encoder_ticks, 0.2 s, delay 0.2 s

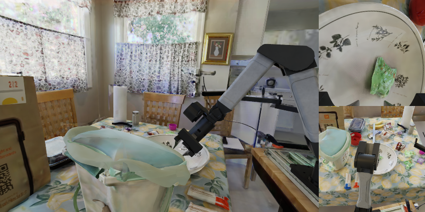R joints -21 116 56 4 -12 -90, 419 -170 71, 60 0 -80, 76 -30 57, 44. Camera 423 456 405, 14 -97 -22, -99 -16 5
1806,3363,2685,2098,1908,1024,44

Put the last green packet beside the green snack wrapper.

1807,3421,2715,2138,1896,1008,46
